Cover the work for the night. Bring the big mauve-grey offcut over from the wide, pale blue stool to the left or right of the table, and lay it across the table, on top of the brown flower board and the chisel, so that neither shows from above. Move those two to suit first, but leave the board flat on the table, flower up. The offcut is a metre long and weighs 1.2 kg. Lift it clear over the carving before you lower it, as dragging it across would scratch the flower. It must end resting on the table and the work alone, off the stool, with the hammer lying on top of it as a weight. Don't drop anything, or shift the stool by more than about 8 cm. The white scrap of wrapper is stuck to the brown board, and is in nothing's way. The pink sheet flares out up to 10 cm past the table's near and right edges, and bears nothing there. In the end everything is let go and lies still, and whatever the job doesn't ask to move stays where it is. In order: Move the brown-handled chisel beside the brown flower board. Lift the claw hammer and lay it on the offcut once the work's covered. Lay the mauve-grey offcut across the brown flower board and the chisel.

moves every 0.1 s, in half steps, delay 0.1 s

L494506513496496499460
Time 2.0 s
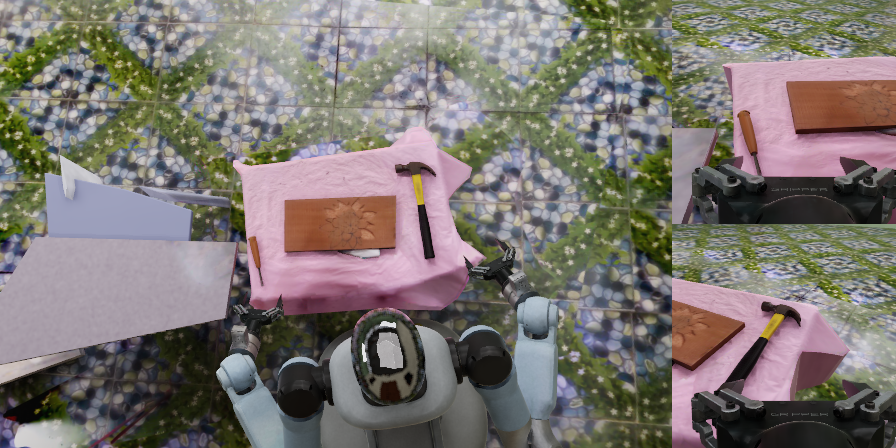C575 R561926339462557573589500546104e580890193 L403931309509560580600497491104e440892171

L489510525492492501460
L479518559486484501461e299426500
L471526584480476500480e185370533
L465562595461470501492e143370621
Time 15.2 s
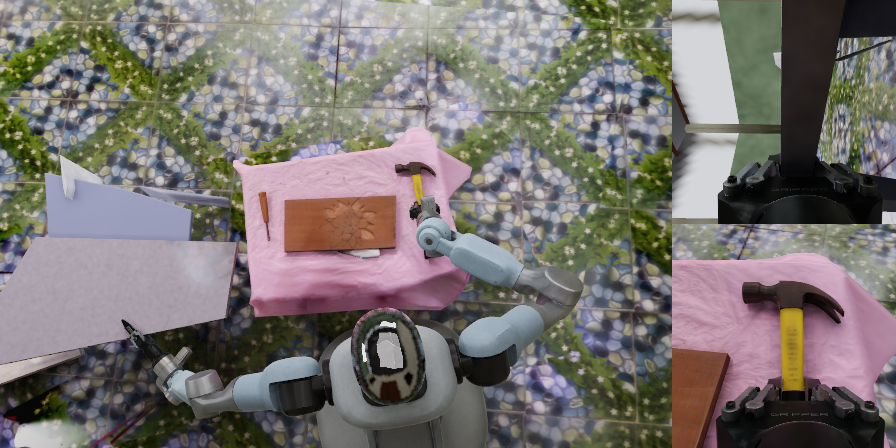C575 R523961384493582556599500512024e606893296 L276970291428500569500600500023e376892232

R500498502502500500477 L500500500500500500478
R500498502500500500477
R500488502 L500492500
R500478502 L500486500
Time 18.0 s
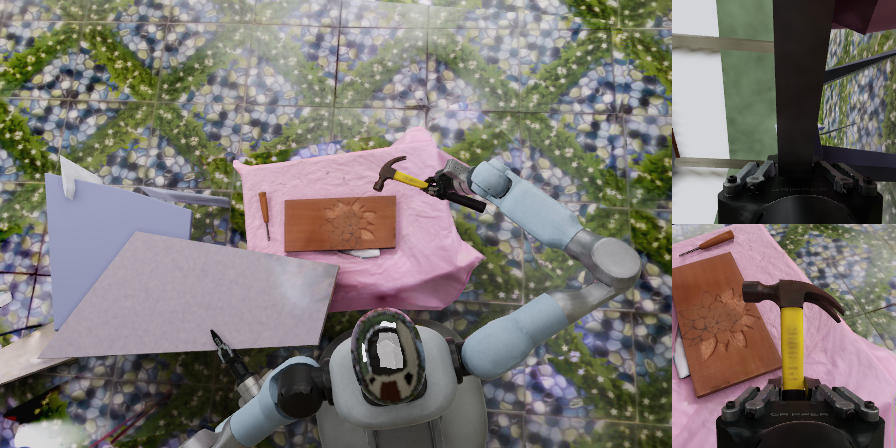C575 R522919383448583523540500592024e623836303 L355959282440504580507600500024e379873194

R499494506 L495506505502500500477e527514476
L497504506502500500478e532512469
L496502497502500500478
L496500497
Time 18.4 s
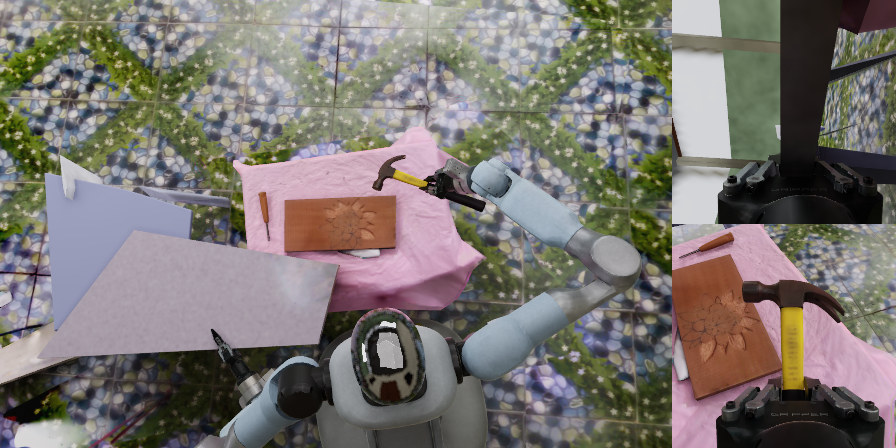C575 R522919384448582523540499592024e623833303 L355961283440503580507600501023e384876190

hold
hold
hold
hold
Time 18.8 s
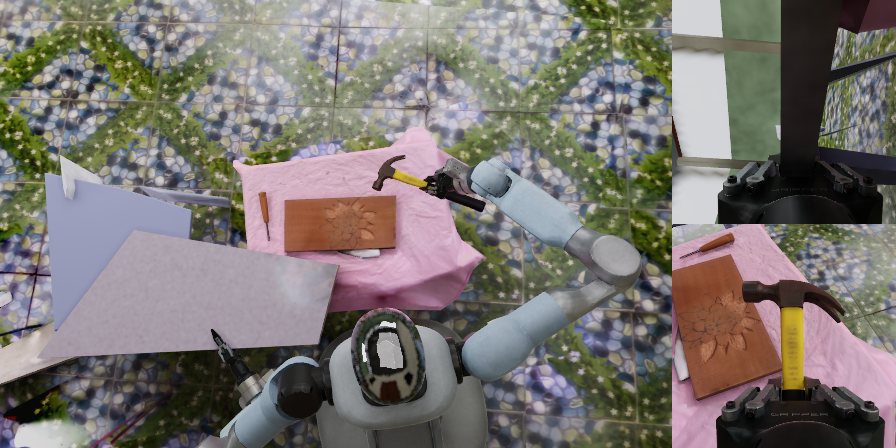C575 R521918384448582523540500592024e623833304 L355961283440503580507600502023e384876190

hold
L498500498500498500526
L498498498500498500526
L500498500498500500522
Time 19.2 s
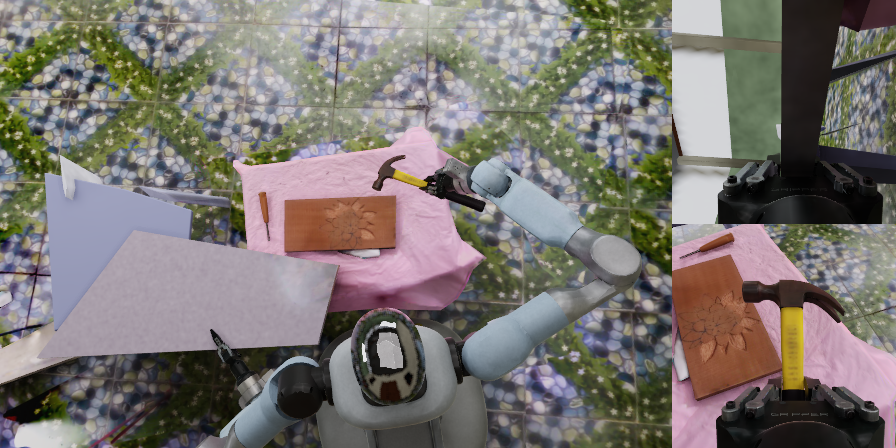C575 R521918384448582523540500592024e623833304 L354961282439503580507600502025e384876190

L504500501498500500507e527504472
L498500502500506500500e528504470
L487500494502508500500
L476502500500520502500
